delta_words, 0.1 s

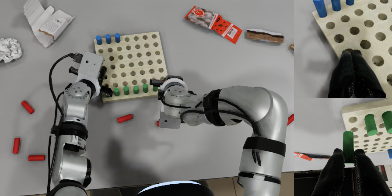R 59 884 358, -2 82 57, -100 -6 6, 12. L -120 940 418, 28 60 75, 93 1 -36, 0. Camera 963, 0 94 34, 100 0 0

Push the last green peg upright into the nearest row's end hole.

R left 7 down 2 away 2 ccw 2 tipright 3 close 12 L left 2 down 7 near 5 tipnear 1
